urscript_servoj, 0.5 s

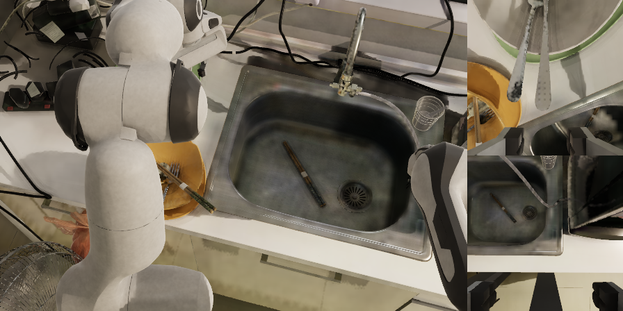R joints 0 -43 0 -156 1 117 45, 330 -249 539, 7 1 -100, -1 -100 -2, 78. L joints 11 30 -1 -100 -9 107 3, 571 328 357, -35 -22 -91, 80 -57 -17, 34. Camera -144 44 1415, 44 11 -89, 25 -97 0
servoj([0.0009, -0.7590, -0.0056, -2.7314, 0.0136, 2.0397, 0.7842]) # right
rq_move(0) # right
servoj([0.1984, 0.5168, -0.0125, -1.7508, -0.1534, 1.8600, 0.0598]) # left
rq_move(144) # left

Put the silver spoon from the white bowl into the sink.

servoj([0.2300, 0.6114, -0.0096, -1.6307, -0.1577, 1.7705, 0.1062]) # left
rq_move(143) # left
